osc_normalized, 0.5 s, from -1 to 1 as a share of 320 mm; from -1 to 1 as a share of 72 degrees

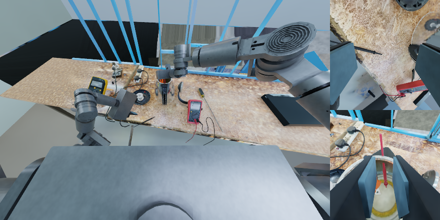R 605 -10 224, 77 19 -61, 21 -98 -4, 17. L 389 174 138, 35 -38 -86, 73 -47 50, 62. Base. Head 0 58. Camera 76 -1 625, 53 0 -85, 0 -100 0

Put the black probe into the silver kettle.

[-0.009, -0.001, 0.072, -0.002, 0.000, 0.005, 0.03, 0.000, 0.000, 0.000, 0.000, 0.000, 0.000, -0.52, 0.000, 0.000, 0.000, 0.000, 0.000]
